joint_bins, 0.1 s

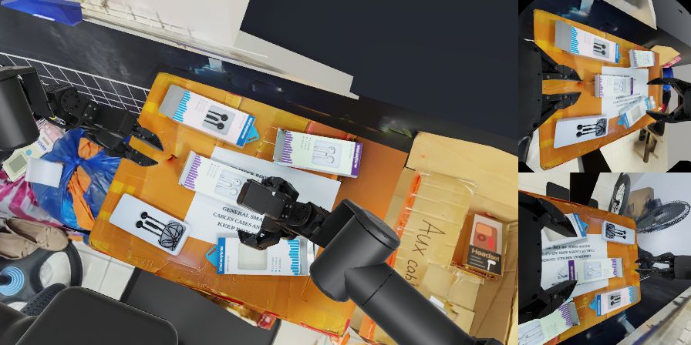R joints -98 -59 102 -130 -61 44 30, 351 -50 83, -3 54 -84, 100 5 -1, 100. L joints -78 81 -86 -127 41 34 -48, 362 196 66, 5 -57 -82, -100 -9 1, 28. Camera 246 -118 1001, 19 9 -98, 44 -90 0

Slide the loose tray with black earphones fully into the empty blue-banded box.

136 141 112 122 105 147 101 237 128 128 128 128 128 128 128 66
